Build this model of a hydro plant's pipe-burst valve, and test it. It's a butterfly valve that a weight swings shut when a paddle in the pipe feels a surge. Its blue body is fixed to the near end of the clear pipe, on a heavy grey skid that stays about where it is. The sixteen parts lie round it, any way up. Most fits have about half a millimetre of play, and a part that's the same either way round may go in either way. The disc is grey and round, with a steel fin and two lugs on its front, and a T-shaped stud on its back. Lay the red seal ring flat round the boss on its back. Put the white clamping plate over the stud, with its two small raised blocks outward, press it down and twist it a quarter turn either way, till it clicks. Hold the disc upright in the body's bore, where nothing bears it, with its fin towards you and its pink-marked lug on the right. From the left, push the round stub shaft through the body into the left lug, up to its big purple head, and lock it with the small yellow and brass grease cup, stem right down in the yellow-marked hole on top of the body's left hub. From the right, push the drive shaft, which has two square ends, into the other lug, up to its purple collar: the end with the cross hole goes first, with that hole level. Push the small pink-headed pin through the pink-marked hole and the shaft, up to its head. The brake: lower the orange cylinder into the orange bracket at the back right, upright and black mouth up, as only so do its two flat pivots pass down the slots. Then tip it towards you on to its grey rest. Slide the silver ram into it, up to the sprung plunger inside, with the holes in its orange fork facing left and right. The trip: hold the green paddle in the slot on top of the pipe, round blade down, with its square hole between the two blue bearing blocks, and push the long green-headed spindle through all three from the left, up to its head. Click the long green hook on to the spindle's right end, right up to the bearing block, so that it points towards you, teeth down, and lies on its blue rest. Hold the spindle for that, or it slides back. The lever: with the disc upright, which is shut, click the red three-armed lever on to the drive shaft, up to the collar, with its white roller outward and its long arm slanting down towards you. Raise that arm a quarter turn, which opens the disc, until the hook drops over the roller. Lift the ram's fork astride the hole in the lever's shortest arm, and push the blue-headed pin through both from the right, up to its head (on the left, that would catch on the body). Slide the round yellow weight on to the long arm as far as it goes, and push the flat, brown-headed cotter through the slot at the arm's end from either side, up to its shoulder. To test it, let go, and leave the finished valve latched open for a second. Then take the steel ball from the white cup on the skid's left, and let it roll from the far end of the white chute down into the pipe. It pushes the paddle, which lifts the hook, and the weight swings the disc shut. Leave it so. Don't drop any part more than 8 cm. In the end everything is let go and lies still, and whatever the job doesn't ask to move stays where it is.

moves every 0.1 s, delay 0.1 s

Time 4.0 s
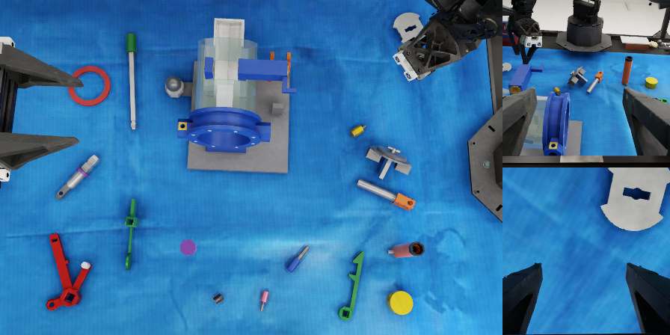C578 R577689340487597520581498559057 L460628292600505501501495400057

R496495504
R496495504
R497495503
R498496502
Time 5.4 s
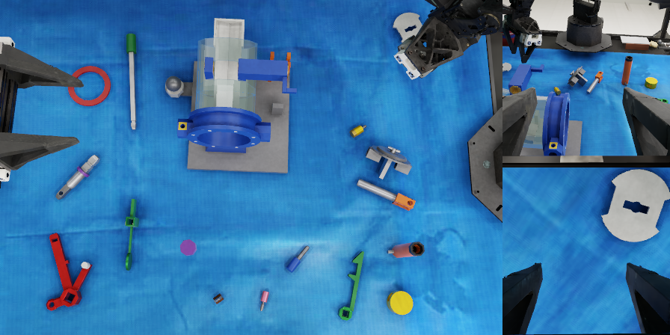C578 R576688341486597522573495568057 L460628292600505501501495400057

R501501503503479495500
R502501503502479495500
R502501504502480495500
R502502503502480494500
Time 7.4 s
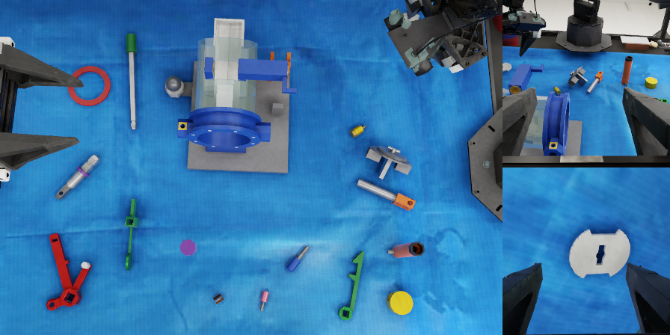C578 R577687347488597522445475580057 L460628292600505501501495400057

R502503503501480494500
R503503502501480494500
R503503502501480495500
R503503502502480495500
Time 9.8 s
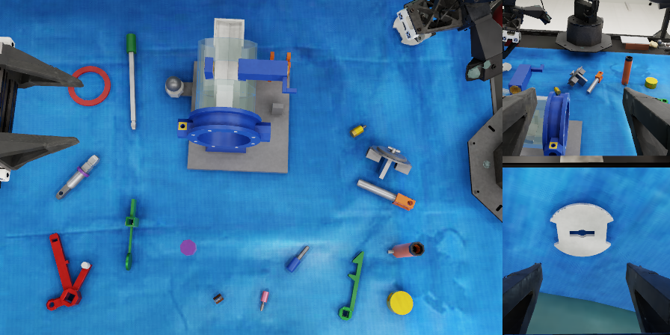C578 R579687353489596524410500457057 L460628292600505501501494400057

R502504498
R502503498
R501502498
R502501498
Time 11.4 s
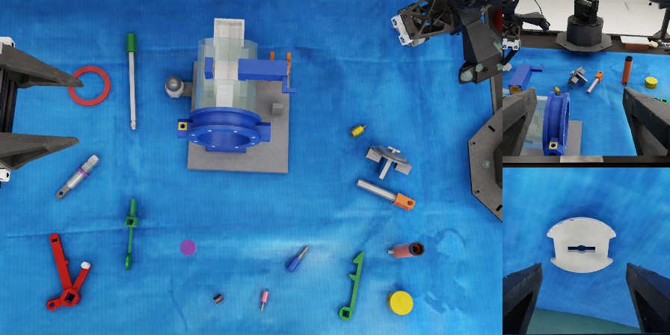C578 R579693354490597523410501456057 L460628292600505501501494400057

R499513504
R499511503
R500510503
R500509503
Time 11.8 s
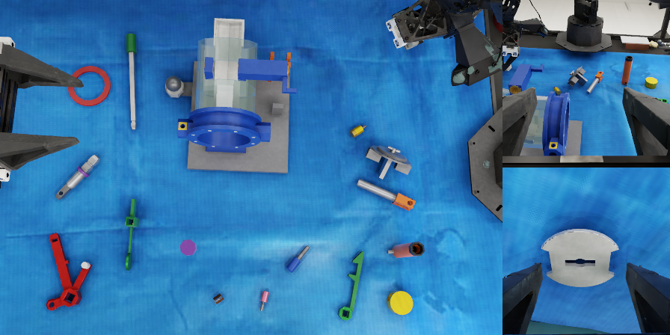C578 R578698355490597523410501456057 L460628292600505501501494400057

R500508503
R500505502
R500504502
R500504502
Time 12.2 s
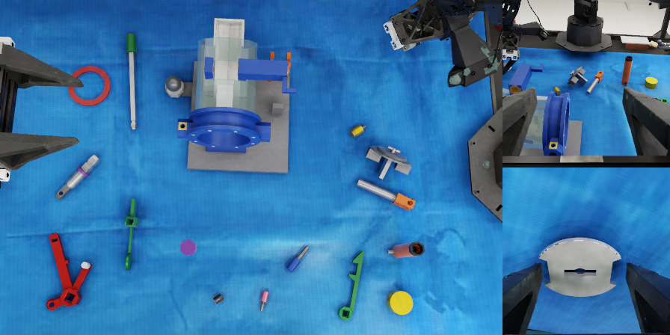C578 R578700355490597523410501456057 L460628292600505501501494400057

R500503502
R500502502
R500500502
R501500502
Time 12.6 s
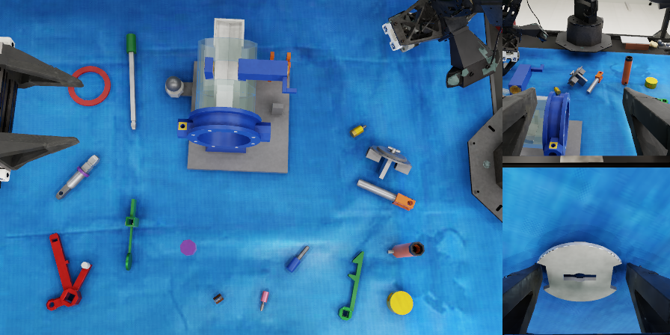C578 R578701355490597523410501456057 L460628292600505501501494400057

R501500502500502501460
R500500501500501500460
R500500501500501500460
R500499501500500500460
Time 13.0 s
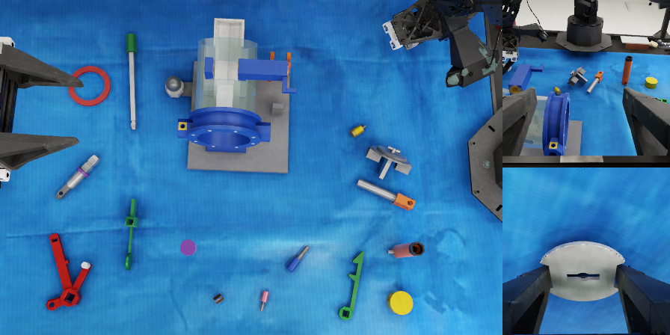C578 R578701356490597523410501457042 L460628292600505501501494400057

R499499501500500500460
R499500501500500500460
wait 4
R497485500500500501490 L505506493500501501500
R496470500500501502490 L511512485501501503500
R496471501 L509511486500502503500
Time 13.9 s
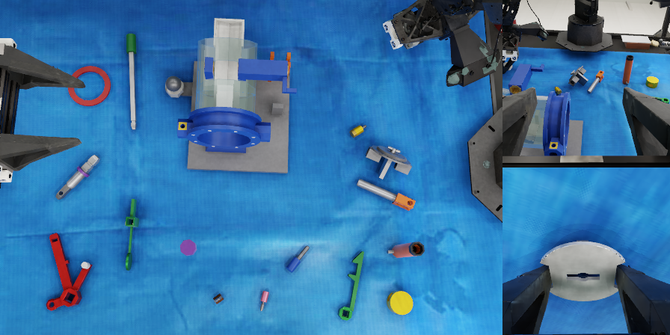C578 R578699355490597522410501457042 L461629291600506501501496400057

R486472499502502505490 L512514482498502504500
R477471497502502508490 L517516480499501504500
R469465496502502510490 L520518472500503504500
R476473497501502508490 L515510479499502502500
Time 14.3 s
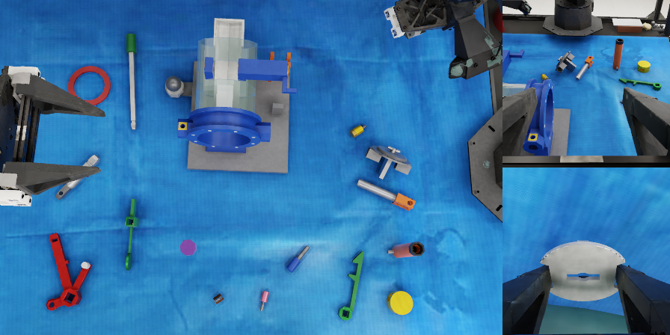C578 R574690355486596523408496460042 L466636284599512497498496400057

R476474494500503509490 L516508481500501502500
R473472492499504511490 L519511477501502503500
R468468489498504513490 L522515470502504504500
R475475492499503510490 L516508478501503502500
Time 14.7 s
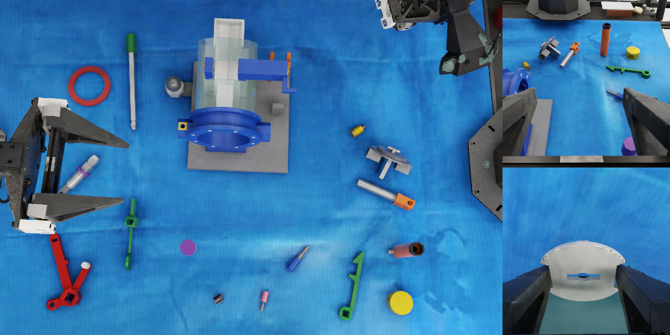C578 R566682353477595522408486464042 L471642277598518495496496400057

R475475490498504510490 L514506481501502501500
R472472487496504511490 L515507481500502501500
R467469483495504513490 L516509477500502501500
R476476488497503510490 L512503483
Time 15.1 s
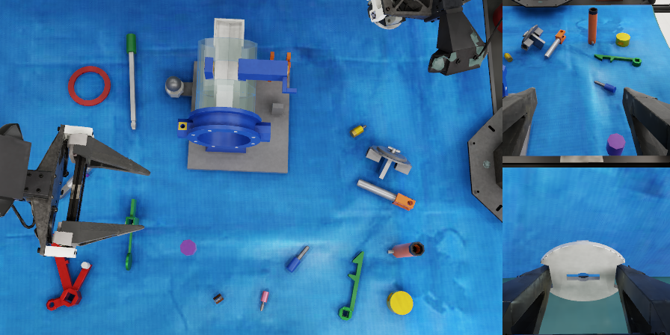C578 R558675349468593519408474470042 L477648270597523493493498400057

R475476487497502510490 L506498490
R473472484495503512490 L503494496
R468468480494503514490 L502493499
R476475486496502510490 L502493498
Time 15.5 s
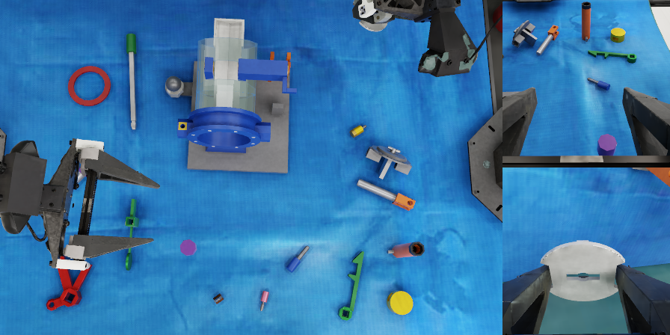C578 R550668344458590515411462475042 L479650267597524492493498400057

R476476485496502510490 L502492498
R473472482495503512490 L501494498
R470468478494503514490 L500495498
R477474483496501511490 L500496499
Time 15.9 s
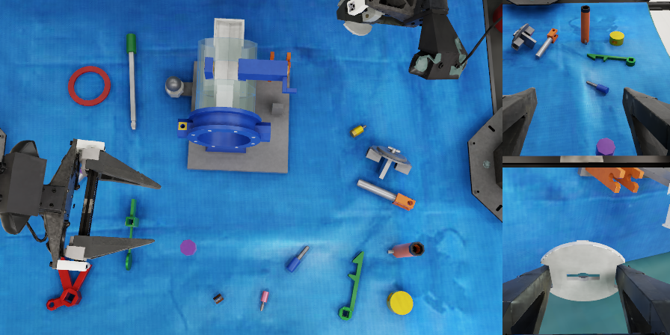C578 R542661338449585511415451481042 L479649267597523492493498400057

R477476483495501510490 L500497500
R473473481494502512490
R469469476494502514490
R476474482496502511490
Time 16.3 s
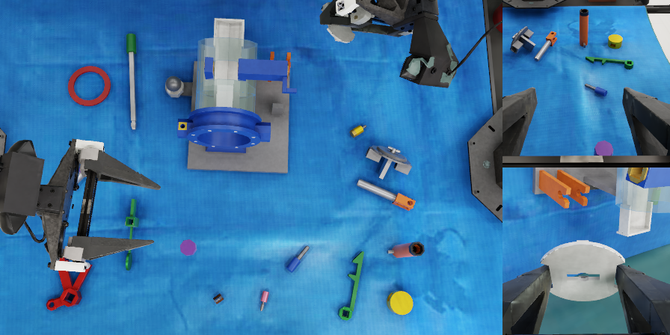C578 R536656333442581506419443486042 L479648267597522492492497400057

R476475482496502511490
R473473481496502513490
R468469476495502515490
R476475482496502512490
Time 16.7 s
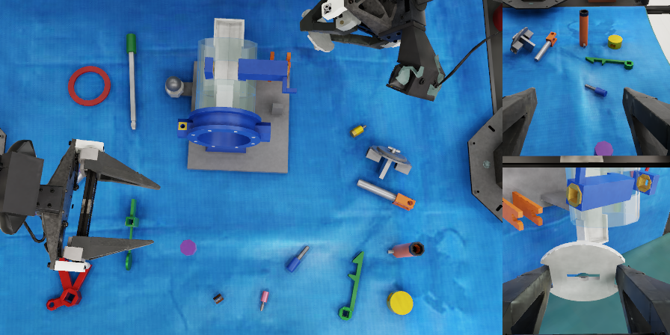C578 R527650327433574503426433490042 L479648267597522492492497400057

R475477482497503512490
R470477481498504514490
R464476476497504516490
R474482482498503512490
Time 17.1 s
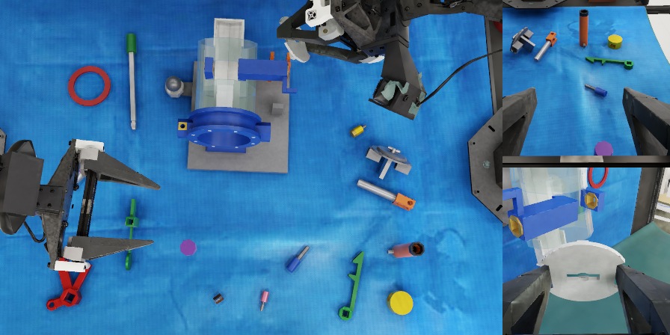C578 R517643319422563503437423495042 L479648267597522492492497400057

R474486483499505512490
R469486482500506514490
R469487479501506515490
R469489474502507516490
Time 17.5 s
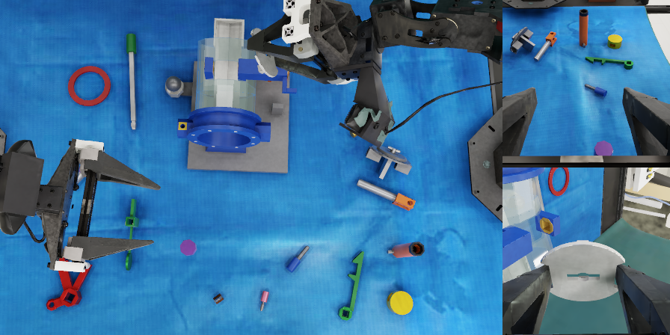C578 R508640313415552507448415498042 L479648267597522492492497400057

R469491473504509518490
R479494480503506513490
R484498477503507513490
R484499476504509516490
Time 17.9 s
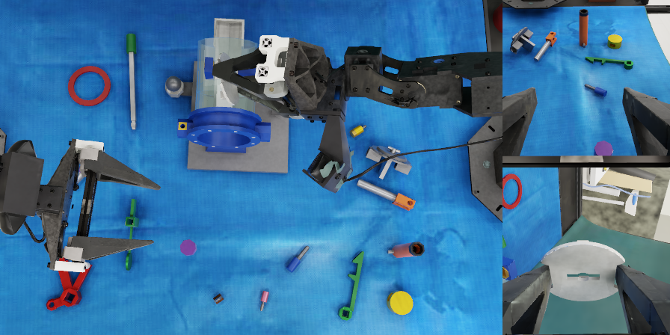C578 R498637305408535516464407497042 L479648267597522492492497400057

R484500465504508520490
R487501458504507521490
R493499471503505515490
R496501471502504514490
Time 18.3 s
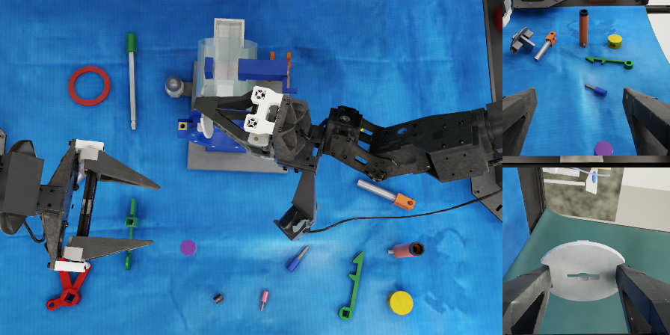C578 R492638293404514525484401494042 L479648267597522492492497400057

R497503469500504515490
R497503467500504516490
R498504462499502516490
R499504465497502516490
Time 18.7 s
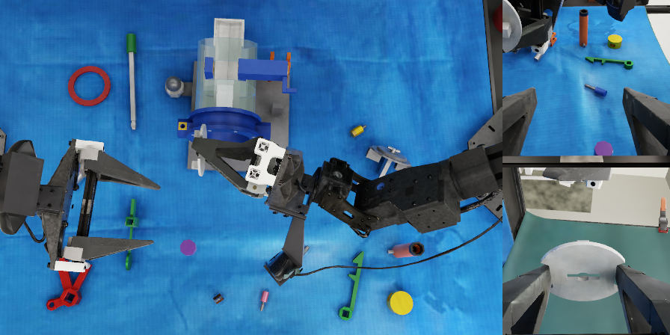C578 R490643283405500530498400493042 L479648267597522492492497400057

R500504467497501515490
R500501472497500513490
R501500477497500511490
R501499482497500509490
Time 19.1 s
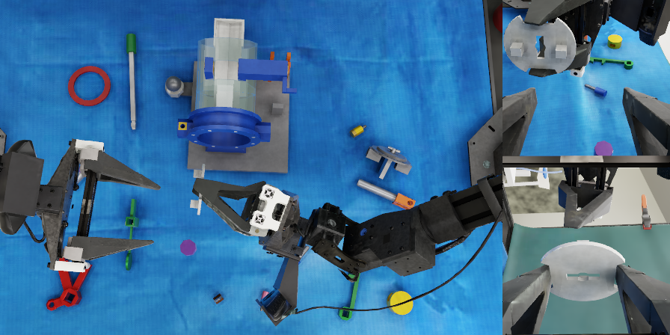C578 R490648273406488532511401495042 L479648267597522492492497400057

R502498485497500508490
R502496487497500507490
R501494488497499506490
R501494489497499506490
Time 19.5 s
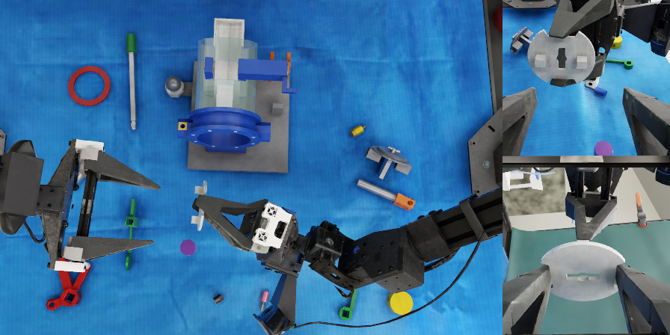C578 R490651269407484532516401496042 L479648267597522492492497400057

R501494489497499506490
R501494490497499506490
R502494490498499506490
R502492492498499505490
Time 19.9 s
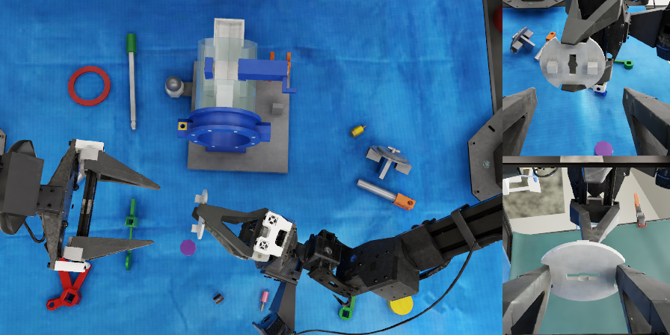C578 R490653267407482532518402498042 L479648267597522492492497400057

R501490494498499504490
R501488495498499504490
R501489496498500504490
R501489496498500504490
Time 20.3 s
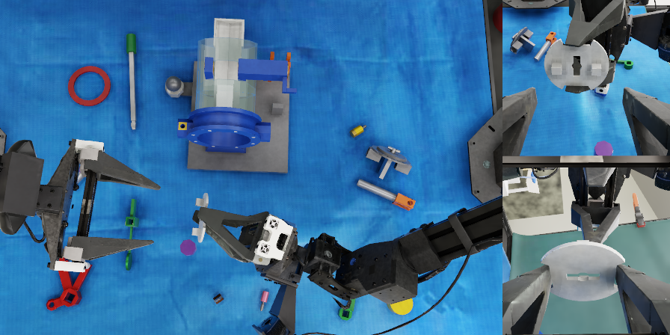C578 R490653266407481532519402498042 L479648267597522492492497400057

R501489496498499504490
R501491497498499503490
R500491498
R500493499
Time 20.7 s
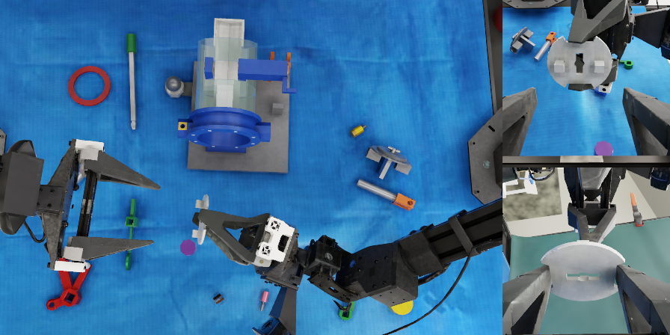C578 R491652266407480532521402499042 L479648267597522492492497400057

R501493499
R501494500
R500497501
hold
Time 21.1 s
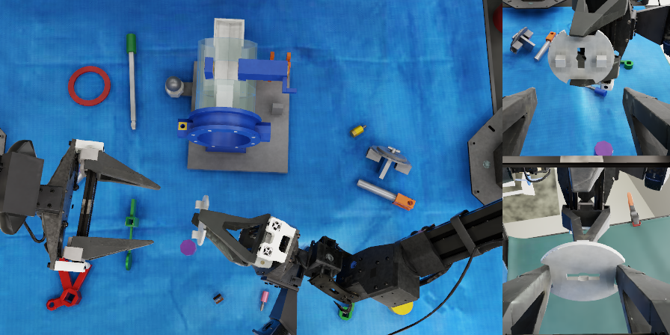C578 R491651265408479532522402500042 L479648267597522492492497400057

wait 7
L508502499501500501500
L515502499
L519501499
L516500500500500501500
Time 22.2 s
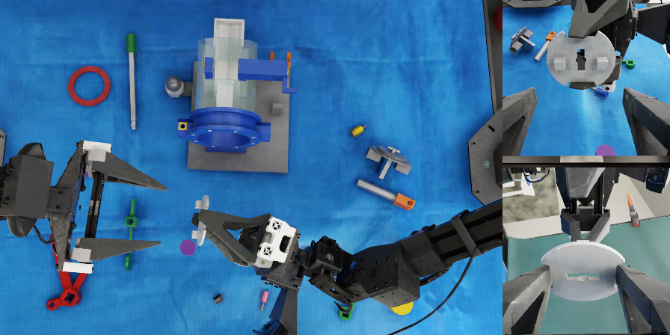C578 R491651265408479532522402500042 L482649266597523492492498400057

L514500499
L511501499
L511500499
L510500498
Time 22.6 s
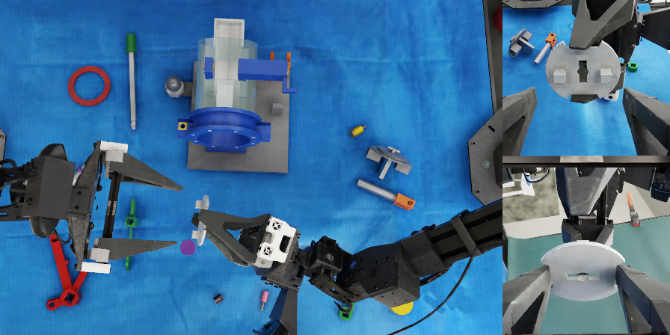C578 R491651265408479532522403500042 L486649266597524492492499400057

L507499499
L507499499
L508499499
L506499500
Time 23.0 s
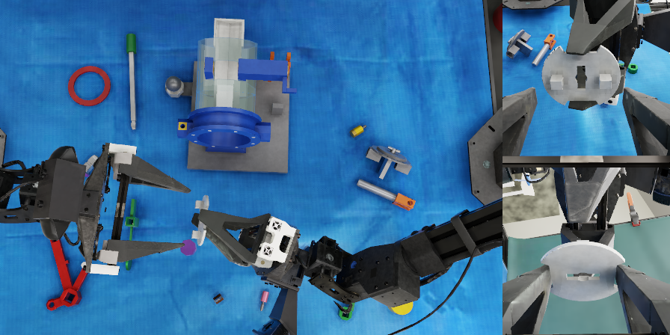C578 R491651265408479532522403500042 L488650266597524492492499400057

L504498501
L503497501
L502497500
L502497500499500499460
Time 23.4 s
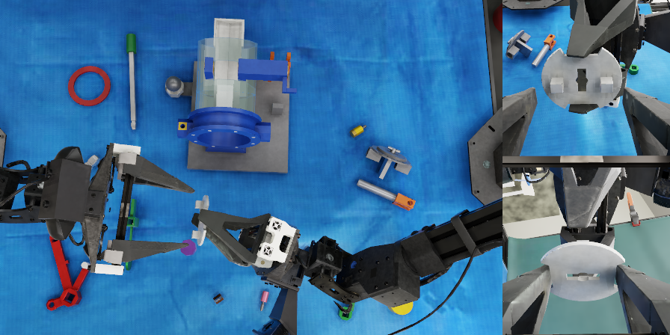C578 R491651265408479532522403500042 L489650266597524492492499400057

L502498500499500499460
L501498500500500500460
L500499500500500500476
L500499500500500500491
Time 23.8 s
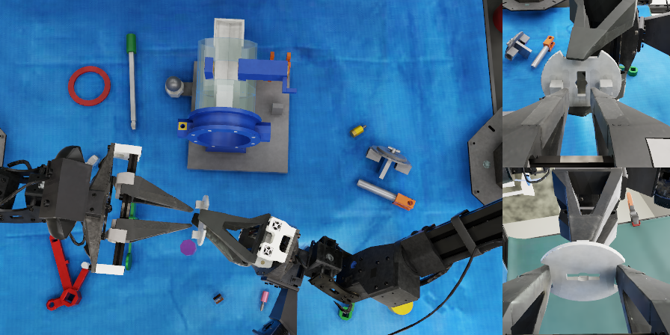C578 R491651265408479532522403500042 L489650266597524491492498400010

hold
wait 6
L500499500500500500540
L500500500500500500540
L500500500500500500540
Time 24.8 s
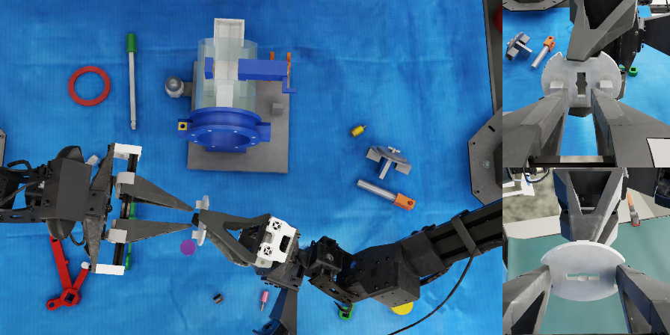C578 R491651265408479532522403500042 L490650266597524491492499400020

L500499500499500500527
L500499500499500500514
L500500500500499500505
hold
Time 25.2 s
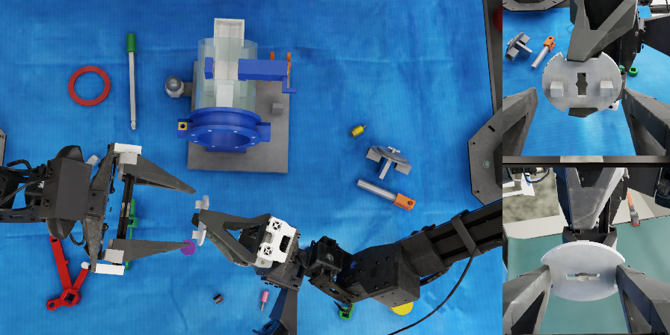C578 R491651265408479532522403500042 L490650266597524492492498400055

hold
hold
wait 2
L491499499
L484497500
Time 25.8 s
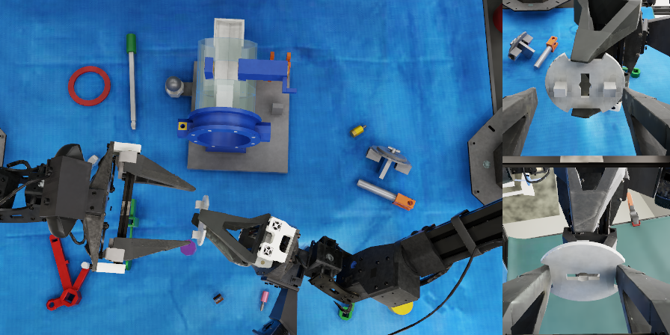C578 R491651265408479532522403500042 L490650266597524493493498400056

L480498501
L486502502
L488503502
L488503502
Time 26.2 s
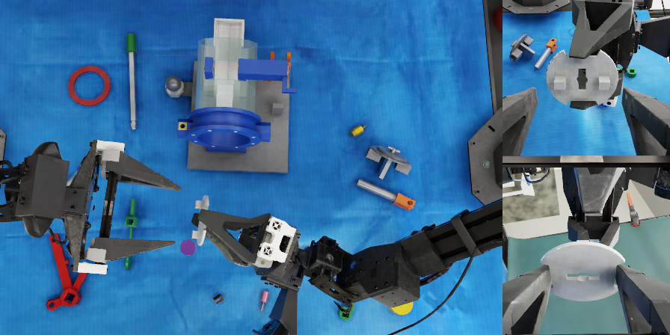C578 R491651265408479532522403500042 L485647266597523492493498400056

L487503502
L488504502
L488505502
L488505501
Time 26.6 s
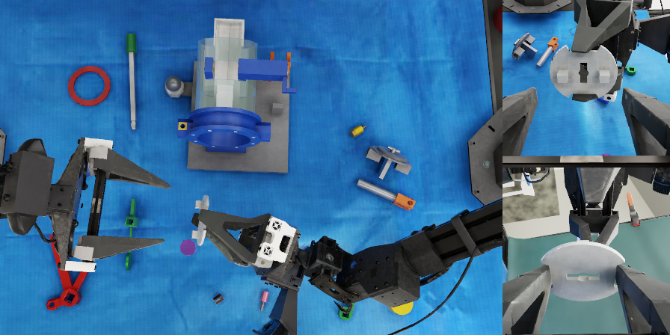C578 R491651265408479532522403500042 L482646267597522493493498400056

L489505501
L492506500
L495507501
L496507501
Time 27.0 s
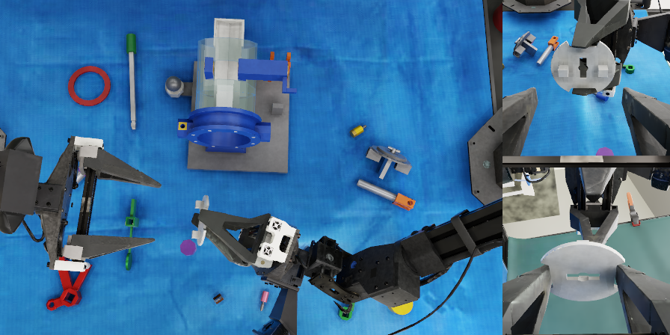C578 R491651265408479532522403500042 L480645267597522492493498400056

L497507501
L497506501
L497507500
L498505501
L499504500
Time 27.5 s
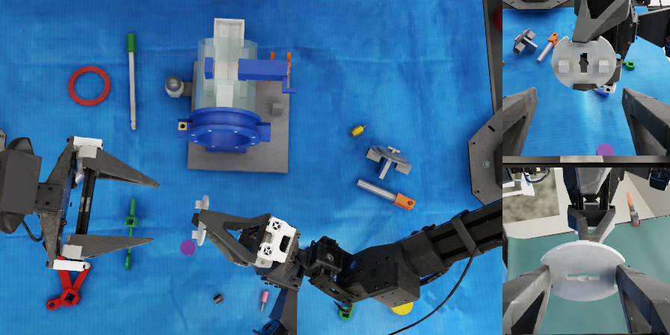C578 R491651265408479532522403500042 L479646267597523492493498400056

L499502500
hold
hold
hold
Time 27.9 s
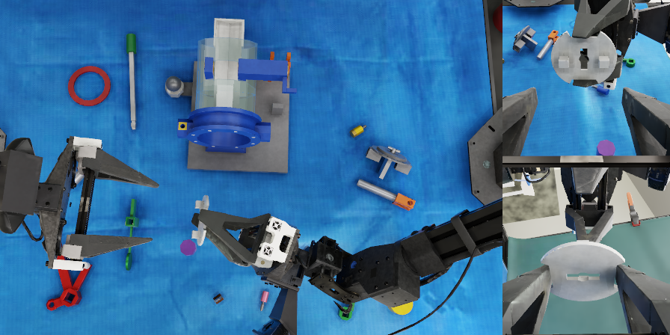C578 R491651265408479532522403500042 L479647267597524492492498400056

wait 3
R506497499501499500490 L506498498500499499500
R511493497501498499490 L511496497
R513492496502497499490 L513493495500498499500
R509496495502497499490 L510492496
R508498495502498499490 L509493496500498498500
